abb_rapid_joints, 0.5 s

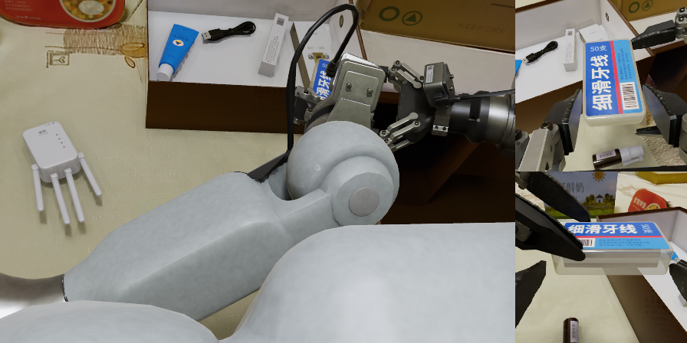R joints -18 26 -49 88 58 21 -38, 473 -103 181, 33 90 -28, 94 -34 2, 98. L joints 39 -71 31 -120 -68 40 -70, 455 -77 203, 73 -28 -62, -34 -94 2, 51. Camera -24 208 829, 49 -24 -84, -12 -97 20
T_ROB_R: MoveAbsJ [-17.7,26.1,-48.8,87.8,58.0,20.6,-37.8], vmax, fine, tool0;
T_ROB_R: g_MoveTo 97.6;
T_ROB_L: MoveAbsJ [39.0,-71.3,31.0,-120.0,-68.3,39.8,-69.6], vmax, fine, tool0;
T_ROB_L: g_MoveTo 50.7;

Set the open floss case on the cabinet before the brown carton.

T_ROB_R: MoveAbsJ [-17.6,26.5,-48.9,87.8,58.1,19.9,-37.5], vmax, fine, tool0;
T_ROB_R: g_MoveTo 73.7;
T_ROB_L: MoveAbsJ [39.0,-71.2,30.9,-120.0,-68.4,39.6,-69.5], vmax, fine, tool0;
T_ROB_L: g_MoveTo 38.8;
